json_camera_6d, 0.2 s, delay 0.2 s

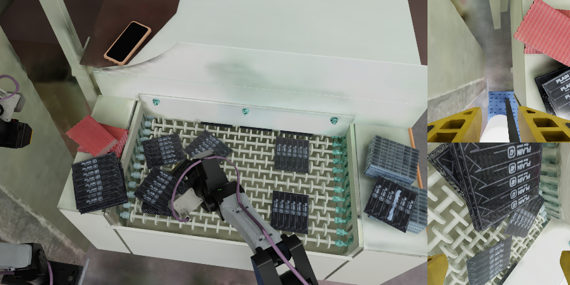R -69 119 1066, -47 0 89, -61 -72 -32, 92. L -491 -18 939, 6 9 99, 99 13 -7, 29. Camera 1213, 0 -52 -86
{"right": {"position": [-0.069, 0.119, 1.066], "rotation": [-0.637, 0.694, -0.336, -0.614, -0.720, -0.322], "gripper": 0.092}, "left": {"position": [-0.491, -0.018, 0.939], "rotation": [0.138, -0.987, 0.077, 0.989, 0.133, -0.069], "gripper": 0.029}}

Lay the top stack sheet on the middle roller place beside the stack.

{"right": {"position": [-0.124, 0.151, 1.078], "rotation": [-0.526, 0.745, -0.410, -0.687, -0.657, -0.312], "gripper": 0.093}, "left": {"position": [-0.491, -0.018, 0.939], "rotation": [0.138, -0.988, 0.075, 0.989, 0.133, -0.068], "gripper": 0.030}}
